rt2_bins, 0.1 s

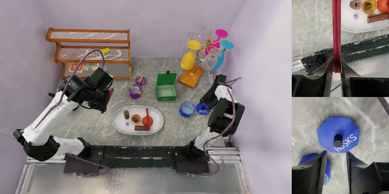R 298 -427 57, 17 -18 -97, -72 -69 0, 33. L 164 169 284, 33 -15 -93, -24 -97 7, 11. Camera -156 5 976, 48 -4 -87, 0 -100 5

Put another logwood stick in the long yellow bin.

0 128 128 128 128 128 128 158 137 146 129 133 124 128 255
